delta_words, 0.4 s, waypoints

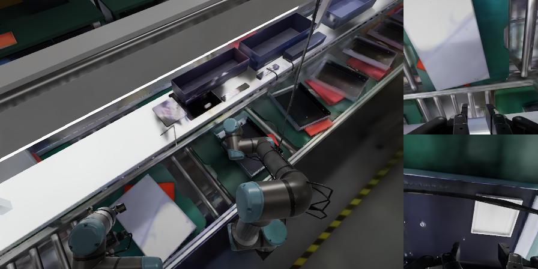R 237 1125 650, 33 90 29, -67 1 74, 55. L -344 841 170, -23 90 37, -87 -1 -49, 28. Camera 1269, 0 86 52, 100 0 0

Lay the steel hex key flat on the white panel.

R left 55 up 156 near 16 ccw 28 close 1 L right 86 down 2 away 150 tipnear 4 cw 8 tipright 2 open 1
